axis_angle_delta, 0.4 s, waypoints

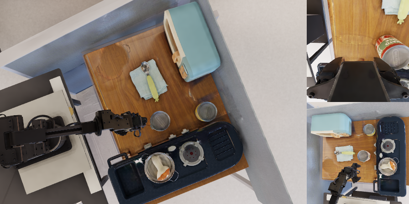R 269 -69 129, -1 -9 -100, 100 3 -1, 55. Camera 329 -81 1008, 3 7 -100, 94 -35 1

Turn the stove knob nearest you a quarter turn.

done
